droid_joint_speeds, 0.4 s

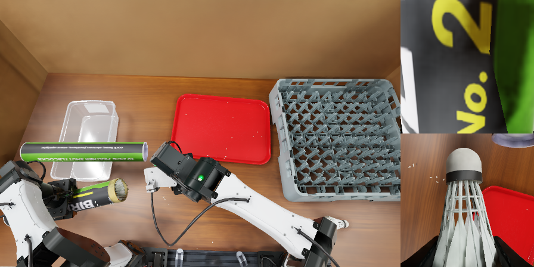R joints 58 107 103 -61 8 -48, 252 119 218, 33 28 -90, 90 18 39, 41. L joints 54 90 69 -72 2 -48, 162 449 134, 0 -7 -100, 98 19 -2, 68. Camera 75 54 891, 41 0 -91, 3 -100 1

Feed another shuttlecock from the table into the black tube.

[0.23, 0.25, 0.36, -0.09, 0.09, 0.00, 0.60, 0.00, 0.00, 0.00, 0.00, 0.00, 0.00, 0.70]
